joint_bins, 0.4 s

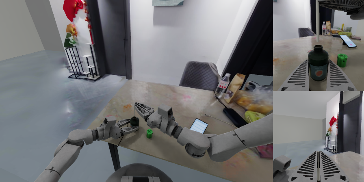R joints 5 -55 -139 -113 46 49 -36, 360 28 214, 69 72 0, 72 -69 -2, 5. L joints 80 21 4 -91 -8 -1 -53, 364 42 46, 51 -82 -26, -85 -53 0, 63. Base. Camera -116 25 629, 83 0 -56, 1 -100 0

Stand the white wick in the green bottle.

125 129 129 130 129 129 127 0 128 128 128 128 128 128 128 96 128 128 128
